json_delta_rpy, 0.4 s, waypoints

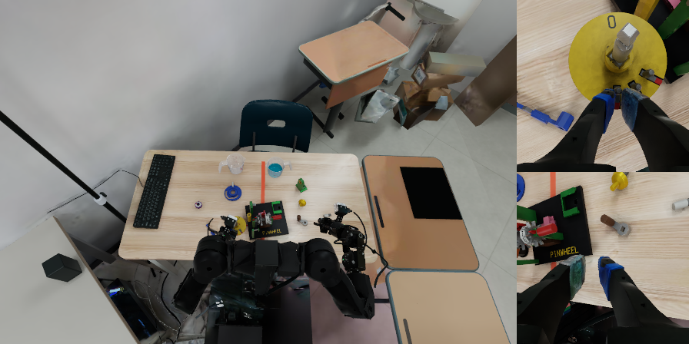R 215 -237 210, 57 33 -75, 0 -91 -41, 10. L 199 135 87, 56 -24 -79, -40 -92 0, 6. Camera -172 31 1268, 50 0 -87, 3 -100 2

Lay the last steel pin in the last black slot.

{"right": {"grip": 0.10}, "left": {"position": {"x": 1.7, "y": -0.4, "z": 0.3}, "grip": 0.23}}
